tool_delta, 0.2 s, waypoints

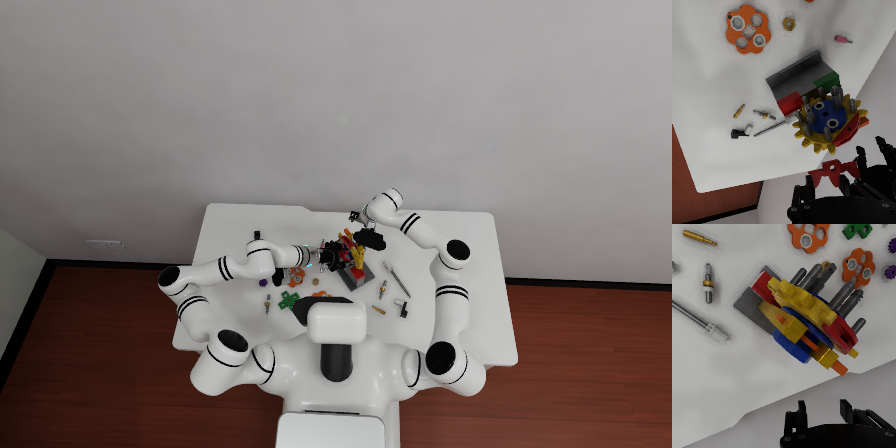R 60 1144 672, -17 91 37, -93 -27 24, 42. L 7 1083 515, 63 70 34, -19 -28 94, 34. Camera 1373, -1 87 50, 100 2 0

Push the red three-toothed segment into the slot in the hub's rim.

R500500500500500500501 L497517496495487488466
